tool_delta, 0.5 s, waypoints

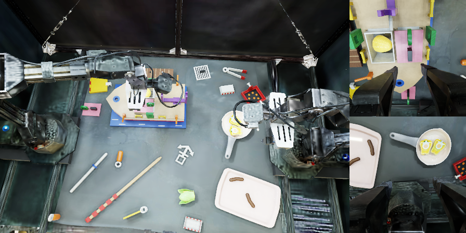R 270 665 206, -16 99 2, 4 -1 100, 61. L -124 743 350, 1 100 5, -2 5 -100, 35. Camera 899, 0 94 35, 100 0 0

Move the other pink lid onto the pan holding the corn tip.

R499500500500500500501 L497503504499499501499
